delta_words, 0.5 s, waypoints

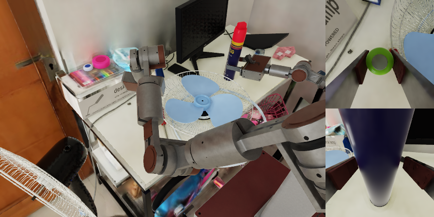R 341 724 1027, -82 17 54, 55 1 83, 79. L -61 724 790, 9 90 42, 97 0 -23, 35. Camera 816, 0 71 70, 100 0 0

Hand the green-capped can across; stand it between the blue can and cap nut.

R right 17 up 6 near 12 tipaway 0 open 1 L left 3 up 29 cw 1 close 35
